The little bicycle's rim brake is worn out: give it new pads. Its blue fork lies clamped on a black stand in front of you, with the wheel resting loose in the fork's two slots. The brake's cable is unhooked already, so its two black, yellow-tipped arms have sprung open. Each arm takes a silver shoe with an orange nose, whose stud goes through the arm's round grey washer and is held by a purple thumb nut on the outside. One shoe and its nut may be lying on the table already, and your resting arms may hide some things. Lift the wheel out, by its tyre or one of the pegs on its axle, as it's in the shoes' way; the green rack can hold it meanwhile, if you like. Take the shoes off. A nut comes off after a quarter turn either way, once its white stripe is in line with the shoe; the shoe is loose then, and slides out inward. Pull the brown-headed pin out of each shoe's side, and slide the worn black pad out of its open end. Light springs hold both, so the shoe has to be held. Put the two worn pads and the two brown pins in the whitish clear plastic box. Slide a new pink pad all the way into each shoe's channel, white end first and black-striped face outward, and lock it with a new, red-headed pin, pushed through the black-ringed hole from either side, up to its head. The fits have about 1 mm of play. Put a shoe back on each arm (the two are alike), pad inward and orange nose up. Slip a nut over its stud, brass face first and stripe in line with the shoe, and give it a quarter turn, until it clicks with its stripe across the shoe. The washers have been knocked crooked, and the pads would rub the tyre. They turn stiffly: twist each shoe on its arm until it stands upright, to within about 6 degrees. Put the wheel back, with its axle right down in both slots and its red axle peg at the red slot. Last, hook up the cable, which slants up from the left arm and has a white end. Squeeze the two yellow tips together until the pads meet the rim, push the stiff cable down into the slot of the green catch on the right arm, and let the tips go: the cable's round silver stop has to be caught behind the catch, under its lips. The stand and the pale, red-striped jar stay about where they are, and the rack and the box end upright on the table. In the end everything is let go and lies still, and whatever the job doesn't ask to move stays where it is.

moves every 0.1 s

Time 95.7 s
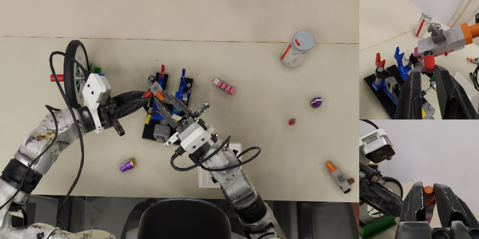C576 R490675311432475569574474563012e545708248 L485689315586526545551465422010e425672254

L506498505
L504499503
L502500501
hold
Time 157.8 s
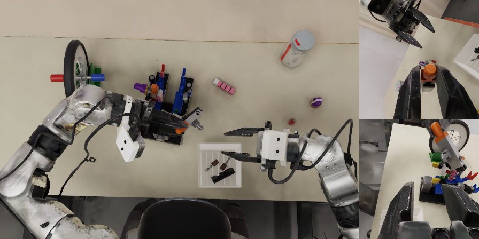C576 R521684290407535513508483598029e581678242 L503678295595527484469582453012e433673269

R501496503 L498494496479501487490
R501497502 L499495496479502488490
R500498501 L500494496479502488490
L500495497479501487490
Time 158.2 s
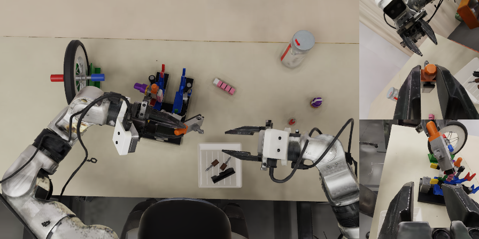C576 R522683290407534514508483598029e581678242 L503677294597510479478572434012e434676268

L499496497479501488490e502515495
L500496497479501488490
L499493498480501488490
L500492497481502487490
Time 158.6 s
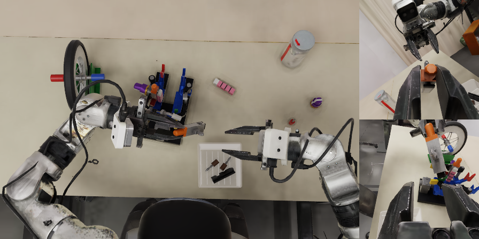C576 R522683290407534514508483598029e581678242 L503677293597493478486555418012e434681267

L500493496480502487490
L500494495479502487490
L500495495479502488490
L501495496479502488490
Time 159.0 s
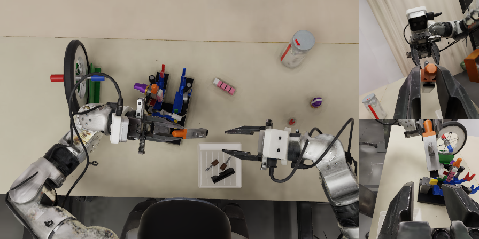C576 R522683290407534514509483598029e581678242 L502676293595476482491535407012e434684265

L501495496479502488490
L500495495479502487490
L500496496486502491490
L501497497493502495490
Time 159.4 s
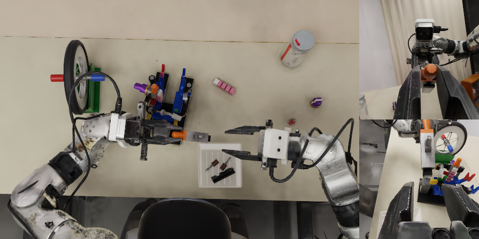C576 R522683290407534514509483598029e581678242 L502675292592463487493517402012e434686262

L501498497498501498490
L501498497
L501498497
L501499497
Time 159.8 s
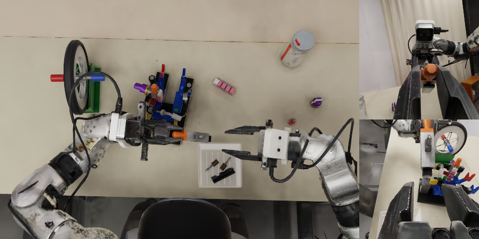C576 R522683290407534514509483598029e581678242 L502675292592463487493516402012e434686262

L501499498
hold
hold
hold
R494502501
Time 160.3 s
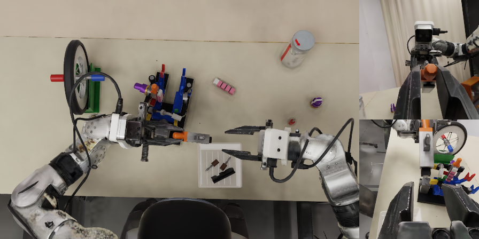C576 R521683291407533514509483598029e581678242 L502675291592462487493516402012e434686262

R489504502
R486507501499499500500
R491507500
R493507500
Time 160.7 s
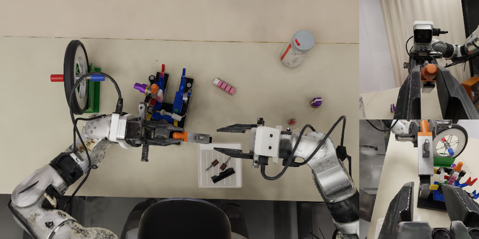C576 R518684291406532514509483598029e580679245 L502675291591462487493516402012e434686262

R493506500
R492506501
R493506501
R493506500
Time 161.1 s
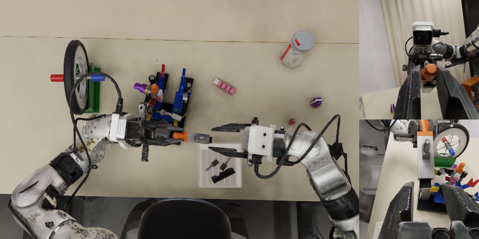C576 R515685292406532514509484598029e580680246 L502675291591462487493516402012e434686262

R493505500
R495504499
R498503499
R500503499
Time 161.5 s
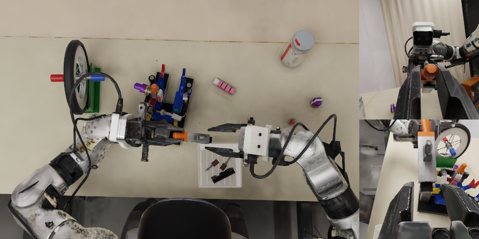C576 R514685292406532513508484598029e579681247 L502675291591462487493516402012e434686262

R500503500
R500503500500499499470
R500502500500499499470
R500501500501499500485
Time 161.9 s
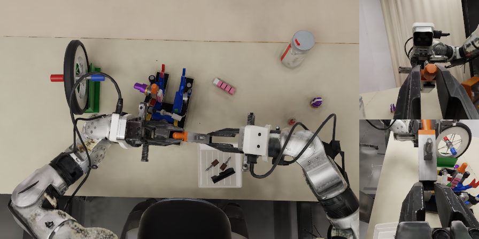C576 R514686292406533513508484598012e579681247 L502675291591462487493516402012e434686262

R500501500500500500489
R500501500500500500489
R500501499500500500489
hold
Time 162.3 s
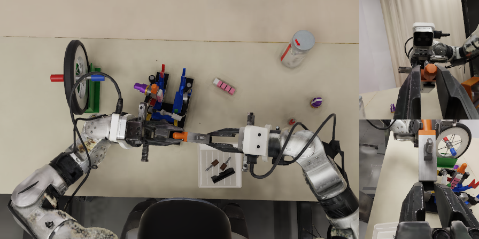C576 R514686292406533513508483598012e579681247 L502675291591462487493516402012e434686262

hold
hold
hold
R503502500
R506504500
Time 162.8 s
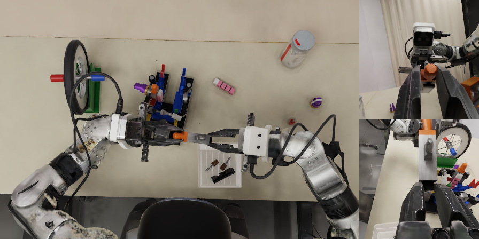C576 R514686292406532513508483598012e579681247 L502675291592462487492515401012e434686262

R510505501
R512506502
R516508503
R520510503
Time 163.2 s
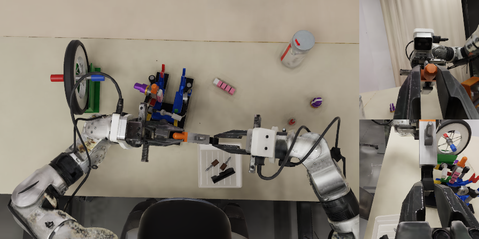C576 R518689292406532513508483598012e579682244 L502675291592462487492515401012e434686262

R523512503
R523511503
R523510503
R523509503
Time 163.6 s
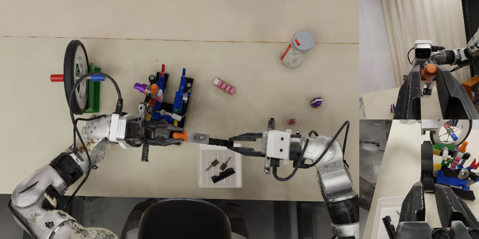C576 R526694292406533512507484599012e580683241 L502675291591462487493516402012e434686262

R515508501503497494490
R506508498504494487490
R501508496505492482490
R498509493504491481490
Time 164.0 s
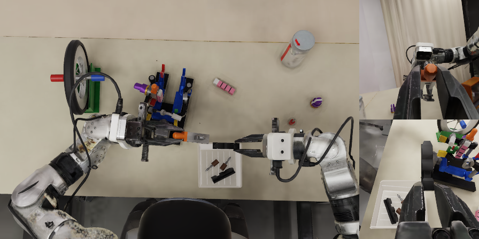C576 R529697291412547507498480598012e580681242 L502675291591462487493516402012e434686262

R498510493504491481490
R499510494504491481490
R499510494504491480490
R500510494504491480490
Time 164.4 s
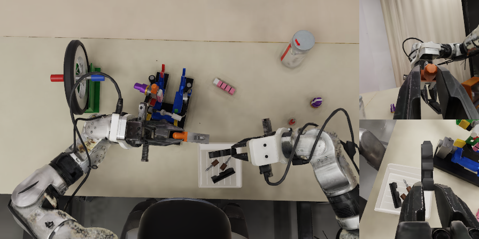C576 R528700288425566500481478596012e581676246 L502675291591462487493516402012e434686262

R500510494503492480490
R500511494503492480490
R500511494503492480490e499485514
R501511494504492480490e498485514
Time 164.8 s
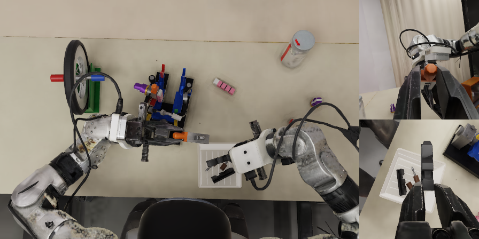C576 R527703286443582496465480592012e580672251 L502675291591462487493516402012e434686262

R502513494503492480490
R501514494503492481490
R501516495503492480490
R501518495504492480490
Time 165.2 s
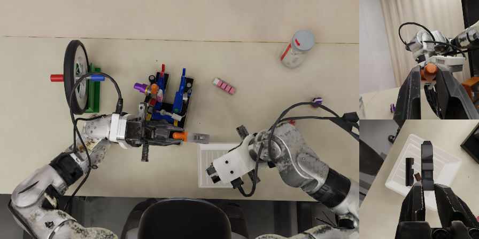C576 R526707284464593494451487586012e578670257 L502675291591462487493516402012e434686262

R502522496503494484490e492495516
R503523497503496488490e494496511
R503522498502498491490
R501514500501499494490
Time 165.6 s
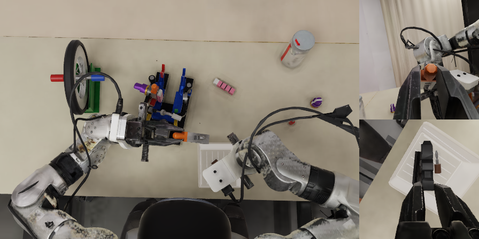C576 R527715282478597494444493583012e576670261 L502675291591462487493516402012e434686262

R500510502501500497490
R500509503
R500509503
R500509503e500497501
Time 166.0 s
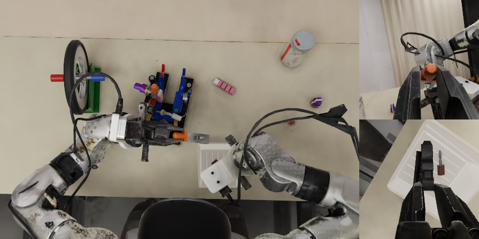C576 R527718282480598494444494583012e576671262 L502675291591462487493516402012e434686262

R500508503e500496501
R501508502
R500508500
R500505501
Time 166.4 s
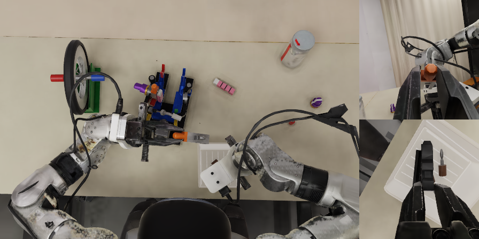C576 R527721282480598494444494583012e575671262 L502675291591462487493516402012e434686262

R500503501
R500501502
R500500502
R500500502
R499500502
R500500502
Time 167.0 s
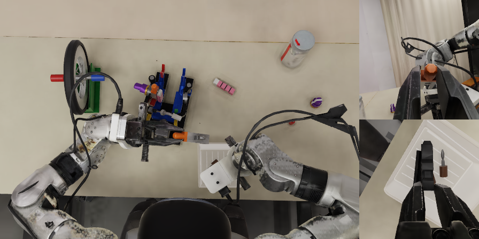C576 R527721282480598494444494583012e575671262 L502675291591462487493516402012e434686262

hold
hold
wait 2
R500499501501500500517 L504498505492497497490
R500499501501500500517 L508496510485494495490
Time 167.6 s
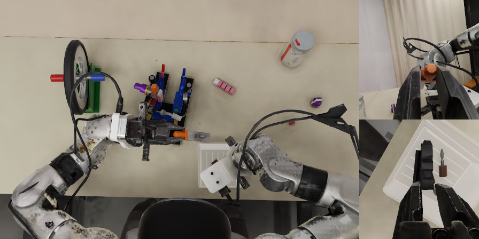C576 R527721283480598495444493583021e576671262 L503674293591460491495512401012e434687262

R500484501500500500516 L510495512480492493490
R500470500500499500505 L511497512479492493490
R505466503499503504500 L511497512479492493490
R511471506499507507500 L512497512479492493490
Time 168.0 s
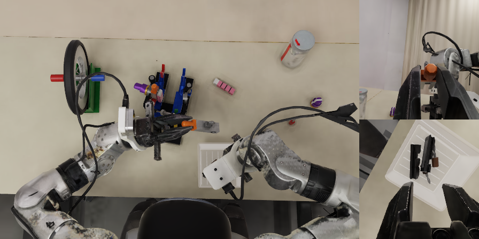C576 R529713285479598497446491584031e577667261 L507672298587453512507487401012e435689261

R519486515500513510500 L511497511479492493490
R523497521500515513500 L511498511479493493490
R516501516501511510500 L508499506486496495490
R513501521502512511500 L508500506486495495490
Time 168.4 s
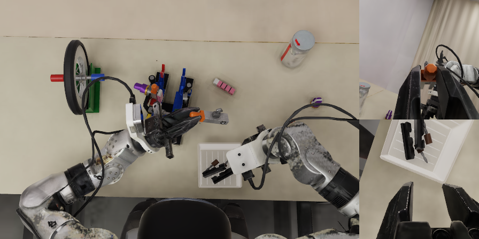C576 R537712290469595502462486591031e581664253 L510671302582451530514466407012e437691261

R514503525501515512500 L509500508483493495490
R517507533500519514500 L511498510480493493490
R515507536500520514500 L512498510479493493490
R511508537499521514500 L512499510479493493490
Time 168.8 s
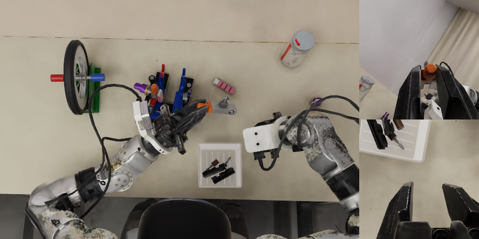C576 R543715300457590510484482597031e580667253 L513670306574455549519444420012e440694262

R510508537499521513500 L512499510480492494490
R507508536498521513500 L511500510480492494490e521516502
R505507537498522513500 L511500510480492493490e524516502
R501505536497522512500 L511501510481492493490
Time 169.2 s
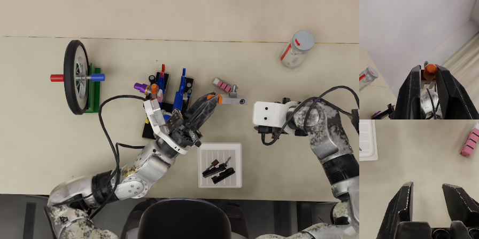C576 R545720312449584519511484598031e577674258 L518671310565466568521422440012e448699263

R498505534496522512500 L510501510482491494490
R498502522497515508500 L506500505489494497490
R495500518497514507500 L506503505491495497490
R491499517497514507500 L506506505490495497490
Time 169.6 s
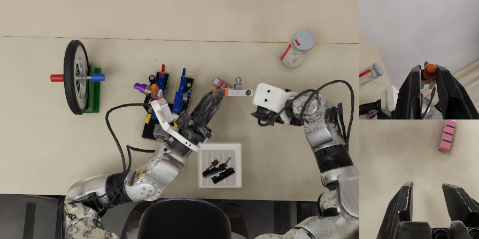C576 R544723320447581525530490595031e573677262 L520671314558475578521412457012e455702264

R488499517497514508500 L507506505489495496490
R493498512498509506500 L505504502494497499490
R494497510499508505500 L505503501496497499490
R492497510499507505500 L505503501496497499490
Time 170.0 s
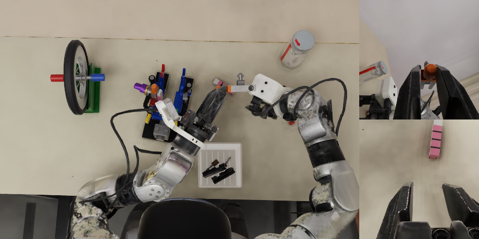C576 R541724323446579529541495591031e571679265 L521673316553482583520408468012e460703264

R491496509499507505500 L506503501495498498490
R491496509499506505500 L505503500496498499490
R492496508499506504500 L505503500496498499490
R491496509499506505500 L505502500497498499490
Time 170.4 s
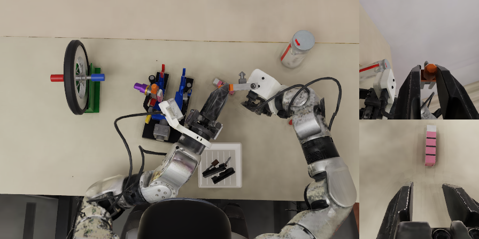C576 R539725326446578531548498588031e569680267 L522675317550488586519405475012e463704264

R492496508499506504500 L505501500497498499490
R494495506500504504500 L503500499
R496495504500502503500 L502499498
R496494503 L502498497
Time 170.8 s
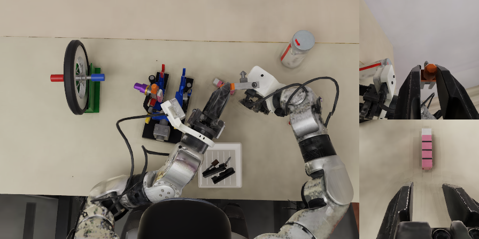C576 R539725327447578533552500586031e568680267 L523676317549490587519404479012e465704264

R496495502 L502498497
R495494502 L502497497
R495494502 L502497497
R496495502 L502498497
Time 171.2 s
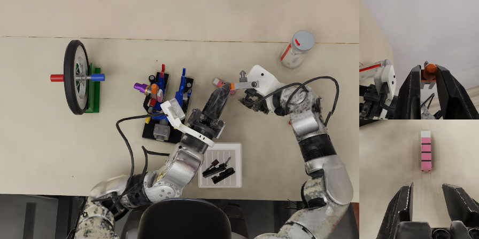C576 R538725327446577533552500585031e568680268 L523675317548490587519404478012e465704264

R497497501 L503499497
R498499501 L502499498
hold
hold
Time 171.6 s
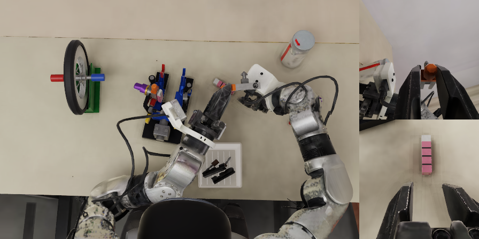C576 R538724327445577533552500586031e568680268 L523675317549489587519404477012e465704264

hold
hold
R499502501
R497504502
R497504503
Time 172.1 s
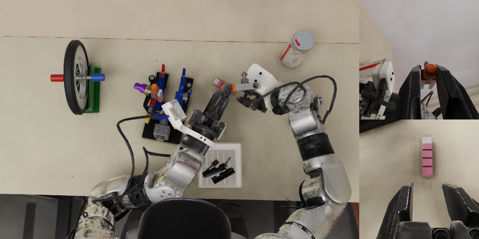C576 R536724328444576533552501586031e567680268 L523675317549489587519404477012e465704264

R498506503
R498507503
R499508502
R499508502
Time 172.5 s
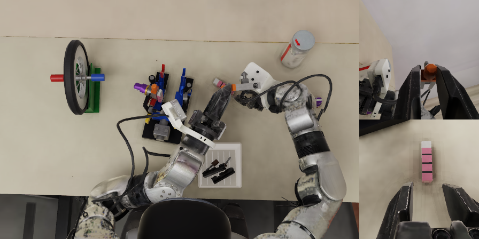C576 R535726329443575533552501585031e565681269 L523675317549489587519404477012e465704264

R499508502
R498507502
R499507502
R498508502
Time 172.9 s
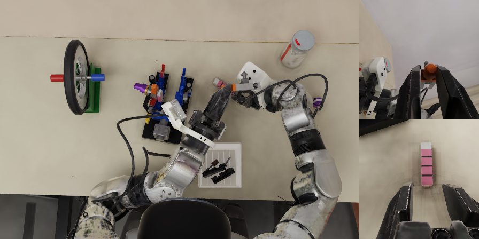C576 R534727330443575534552501585031e563682270 L523675317549489587519404477012e465704264

R499507502
R499507502
R498507502
R497508501
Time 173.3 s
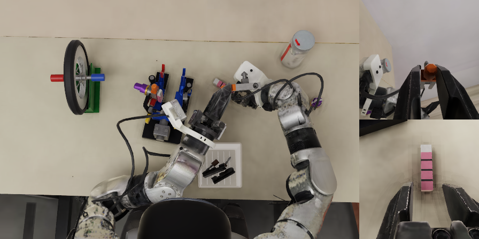C576 R532729331443575534552501585031e562683271 L523675317549489587519404477012e465704264

R499509501
R500509500
R501508500
R502507499
